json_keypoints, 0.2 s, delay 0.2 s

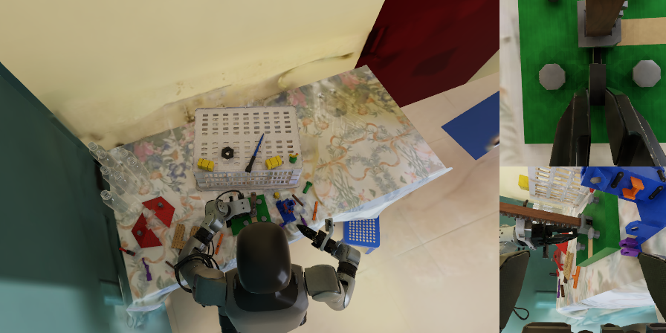R 201 -159 93, 61 77 -18, 6 -28 -96, 82. L 281 64 50, 11 -47 -87, -99 -14 -5, 11. Camera -43 47 1163, 43 -3 -90, -6 -100 0
{"right": {"points": [127.7, -252.0, 114.7, 197.8, -145.4, 141.4, 203.9, -173.5, 43.8]}, "left": {"points": [267.6, 120.5, 155.3, 265.2, 61.4, 49.7, 296.3, 65.7, 51.3]}}

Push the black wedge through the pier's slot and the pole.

{"right": {"points": [127.6, -251.7, 114.6, 197.7, -145.1, 141.3, 203.8, -173.2, 43.6]}, "left": {"points": [267.9, 108.4, 153.8, 271.0, 47.9, 49.7, 290.8, 50.4, 50.8]}}
